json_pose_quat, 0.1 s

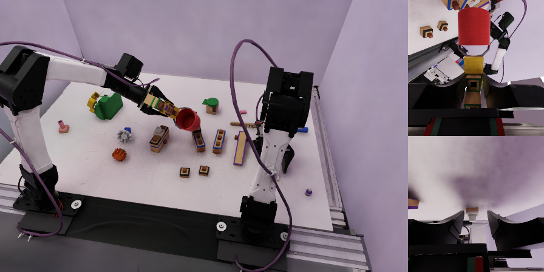R 230 -370 18, -24 -11 -96, 28 -96 4, 61. L 281 -7 190, -12 -92 -38, 70 -35 63, 39. Camera -346 -219 727, 70 11 -71, 15 -99 0
{"right": {"position": [0.230, -0.370, 0.018], "rotation": [0.037, 0.982, 0.135, -0.128], "gripper": 0.061}, "left": {"position": [0.281, -0.007, 0.190], "rotation": [0.496, 0.780, 0.283, -0.257], "gripper": 0.039}}

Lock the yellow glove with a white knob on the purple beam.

{"right": {"position": [0.218, -0.364, 0.017], "rotation": [0.019, 0.980, 0.138, -0.145]}, "left": {"rotation": [0.495, 0.780, 0.283, -0.258], "gripper": 0.027}}
